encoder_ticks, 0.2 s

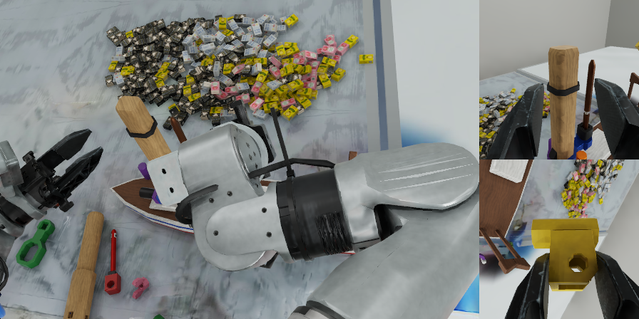R joints -78 -49 79 -46 -39 83 72, 308 -72 282, 66 9 -74, 68 33 65, 30. L joints -10 44 -10 12 -48 -21 -45, 328 149 257, 69 -71 15, -72 -70 0, 37. Camera 0 -198 717, 53 25 -81, 14 -97 -21
1158,1487,2944,1528,1602,2987,2865,30,1929,2548,1929,2185,1499,1809,1531,37

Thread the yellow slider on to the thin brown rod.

1219,1491,2876,1511,1570,2935,2751,0,1926,2552,1933,2182,1494,1814,1534,38
